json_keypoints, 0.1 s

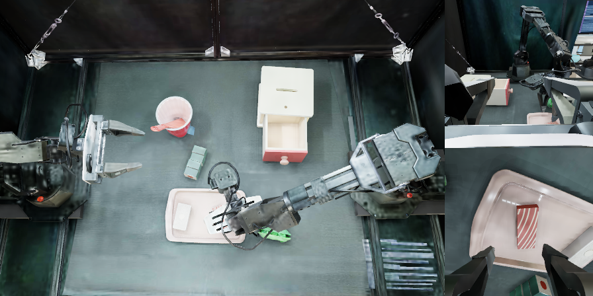R -89 -25 53, 22 21 -95, -37 92 12, 53. L 22 169 279, -1 -100 6, -100 1 0, 64. Camera -234 -24 1031, 32 1 -95, -1 -100 -1
{"right": {"points": [-114.9, -50.6, 167.2, -75.4, -59.1, 48.5, -102.2, 8.4, 57.2]}, "left": {"points": [23.5, 288.4, 271.5, -20.4, 169.2, 278.8, 64.0, 168.0, 278.9]}}

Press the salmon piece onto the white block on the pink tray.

{"right": {"points": [-98.8, -30.4, 168.8, -72.2, -50.4, 48.0, -96.8, 17.1, 52.9]}, "left": {"points": [23.4, 288.4, 271.6, -20.5, 169.2, 278.8, 63.9, 168.0, 279.0]}}
